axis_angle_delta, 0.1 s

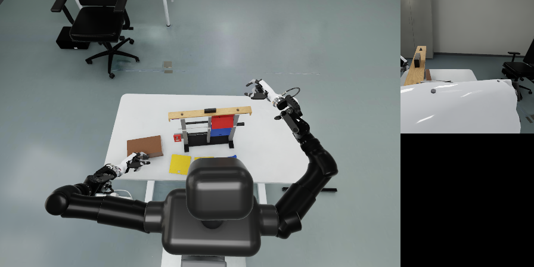R 592 -169 365, 22 97 -11, 97 -21 11, 39, tips -53 107 197, -55 181 186, -64 128 153, -84 130 144, -104 131 134. L 306 313 141, 32 -95 -7, 83 31 -47, 42, tips 39 120 193, 43 186 194, 56 130 159, 76 134 150, 96 137 141. Camera -93 30 1190, 47 2 -88, 3 -100 -1

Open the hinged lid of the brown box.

right position: -0.9 1.0 0.3; rotation: -0.97 -0.02 0.25 4.1; gripper: 3.7
left position: -0.2 0.1 -0.7; rotation: -0.46 0.53 0.71 4.3; gripper: 3.8
